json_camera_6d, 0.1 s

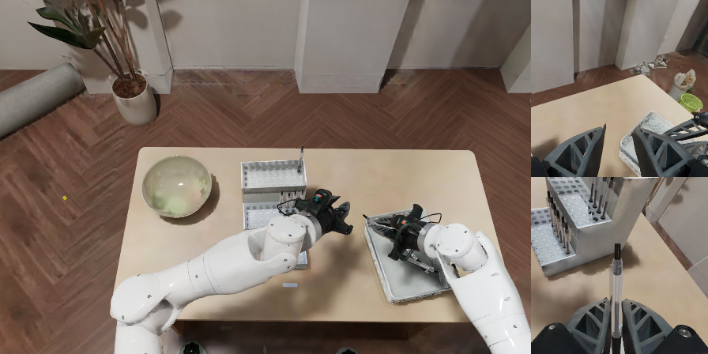R 294 126 1151, -49 -11 86, 49 -86 17, 8. L 183 65 1071, 60 -30 74, 78 42 -46, 23. Camera 1300, 0 -50 -87
{"right": {"position": [0.294, 0.126, 1.151], "rotation": [-0.720, -0.506, -0.475, 0.489, -0.855, 0.171], "gripper": 0.008}, "left": {"position": [0.183, 0.065, 1.071], "rotation": [0.170, -0.858, -0.484, 0.781, 0.417, -0.464], "gripper": 0.023}}

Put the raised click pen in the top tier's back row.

{"right": {"position": [0.271, 0.110, 1.142], "rotation": [-0.611, -0.557, -0.562, 0.533, -0.815, 0.227], "gripper": 0.000}, "left": {"position": [0.190, 0.069, 1.069], "rotation": [0.153, -0.863, -0.481, 0.783, 0.403, -0.474], "gripper": 0.024}}
